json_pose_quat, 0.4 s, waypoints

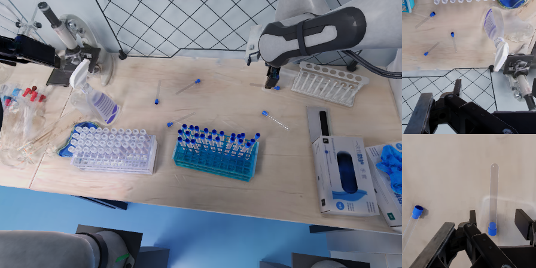R 621 -142 46, -1 2 -100, 100 -9 -1, 54. L 344 367 397, 47 0 -88, 0 100 0, 88. Camera 73 -2 718, 42 10 -90, 12 -99 -6
{"right": {"position": [0.621, -0.142, 0.046], "rotation": [0.012, -0.739, -0.673, -0.003], "gripper": 0.054}, "left": {"position": [0.344, 0.367, 0.397], "rotation": [0.242, -0.002, 0.970, 0.000], "gripper": 0.088}}

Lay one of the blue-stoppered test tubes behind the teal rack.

{"right": {"position": [0.626, -0.143, 0.045], "rotation": [0.004, -0.741, -0.671, -0.001]}}
